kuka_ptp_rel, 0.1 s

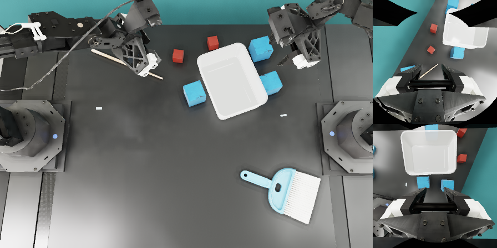R joints -51 -11 37 22 55 -82, 201 -220 122, -6 38 -92, 95 31 7, 58. L joints 30 -4 33 -2 29 2, 202 105 132, 26 -47 -84, -87 -49 1, 58. Camera -161 0 815, 24 2 -97, 1 -100 -2

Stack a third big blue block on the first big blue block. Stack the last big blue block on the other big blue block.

R: PTP_REL {A1 -0.04, A2 2.90, A3 -3.92, A4 -1.84, A5 1.93, A6 1.79}
R: GRIP(59.0)
L: PTP_REL {A1 3.77, A2 -1.22, A3 0.99, A4 -0.95, A5 -0.42, A6 1.85}
L: GRIP(59.0)
